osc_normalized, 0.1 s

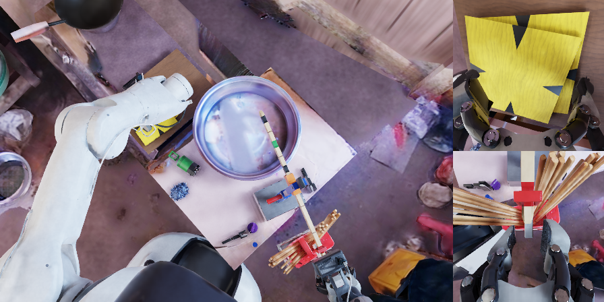R 307 -245 210, 40 54 -74, 82 -57 2, 36. L 456 407 18, -10 36 -93, 97 -19 -18, 115. Camera 236 -1 1176, 19 12 -97, 51 -86 0

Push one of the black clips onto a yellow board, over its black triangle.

[0.000, 0.000, 0.000, 0.000, 0.000, 0.000, 0.39, -0.016, 0.001, -0.005, -0.006, -0.003, 0.006, -0.92]
